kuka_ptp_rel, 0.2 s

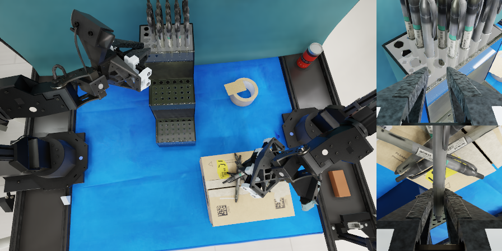R joints 28 -15 26 -15 61 -105, -114 -145 192, 4 36 -93, -75 62 21, 8. L joints 8 -21 24 62 41 -71, 178 89 367, 68 -64 -35, -68 -73 0, 17. Camera -146 18 779, 29 -3 -96, -11 -99 0

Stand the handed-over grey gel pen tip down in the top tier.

R: PTP_REL {A1 -0.96, A2 -0.58, A3 -0.50, A4 0.26, A5 -1.06, A6 5.56}
R: GRIP(0.0)
L: PTP_REL {A1 -4.74, A2 0.41, A3 0.05, A4 2.72, A5 4.01, A6 -4.06}
L: GRIP(16.2)
